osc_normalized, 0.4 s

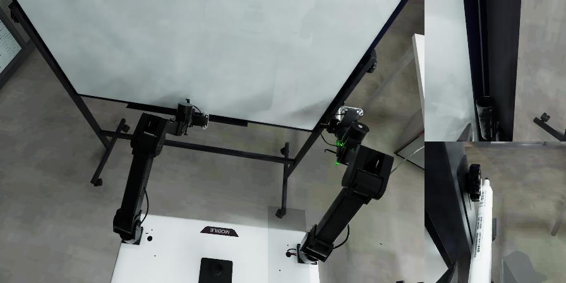R 531 -450 102, 94 -8 -32, -8 -100 0, 28. L 595 193 -55, 77 -4 -63, -63 6 -77, 19. Camera -159 25 980, 51 3 -86, 10 -99 2

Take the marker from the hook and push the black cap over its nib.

[0.003, -0.001, -0.002, -0.008, 0.006, 0.004, 1.00, 0.020, -0.001, -0.018, 0.006, 0.004, 0.000, 0.89]
